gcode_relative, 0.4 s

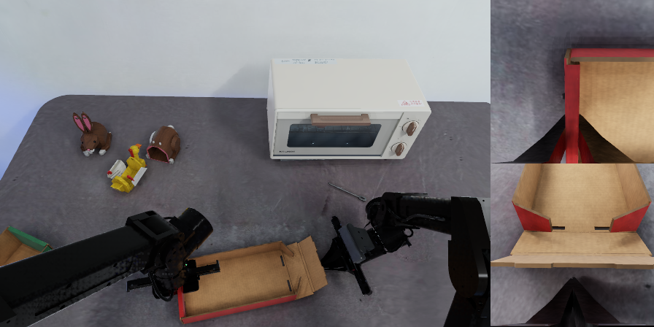R 281 -174 12, -18 81 -56, 98 21 -1, 0. L 232 122 28, 2 0 -100, 19 -98 0, 8. Camera 3 -5 739, 62 -1 -79, -1 -100 1

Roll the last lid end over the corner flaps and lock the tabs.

T1 G91 G1 X-5.0 Y29.7 Z15.2 A-9.7 B0.0 C-2.6 S0.0
T2 G91 G1 X0.0 Y0.0 Z-0.1 A0.0 B0.0 C0.0 S0.0
